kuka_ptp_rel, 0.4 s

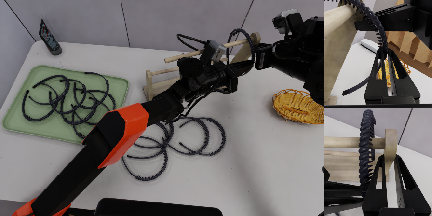R joints 8 109 -95 15 14 -8, 501 -218 216, 78 36 -51, 42 -91 0, 11. L joints -47 149 -121 -38 -17 -24, 452 -200 198, 45 -88 12, -84 -38 38, 5. Camera 67 -3 657, 44 5 -89, 11 -99 0

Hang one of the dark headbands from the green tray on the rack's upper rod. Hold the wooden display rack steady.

R: GRIP(0.0)
L: PTP_REL {A1 0.02, A2 -0.09, A3 0.05, A4 0.12, A5 0.02, A6 -0.04}
L: GRIP(17.0)
